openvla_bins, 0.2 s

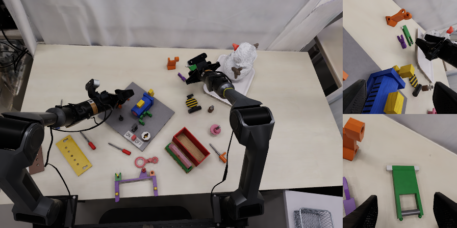R 120 -204 978, -19 -39 90, 88 -48 -2, 58. L -178 -74 826, 67 -36 65, 64 -15 -75, 69. Camera 859, 11 -41 -91

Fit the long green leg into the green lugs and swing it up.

135 126 132 114 128 130 158 128 128 128 128 128 128 176
